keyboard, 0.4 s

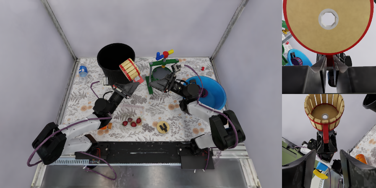R 52 629 441, -89 -31 33, -9 84 54, 49. L -29 621 434, 58 -40 71, 13 -81 -57, 12. Camera 961, -1 86 51, 100 1 0

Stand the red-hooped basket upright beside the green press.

R> d1 s1 L> a1 x12
